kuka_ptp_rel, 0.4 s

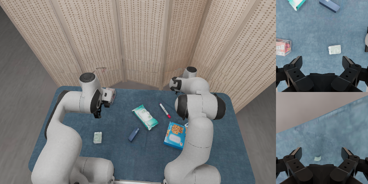R joints -2 38 -6 -104 4 141 -33, 643 -330 36, -1 -2 -100, -37 -93 2, 85. L joints -1 -41 0 -153 0 113 45, 335 245 314, 3 1 -100, -100 3 -3, 85. Camera -122 -6 1217, 55 3 -83, 5 -100 0

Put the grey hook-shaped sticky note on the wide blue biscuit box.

R: PTP_REL {A1 -0.15, A2 0.09, A3 0.12, A4 0.07, A5 -0.04, A6 0.06, A7 -0.04}
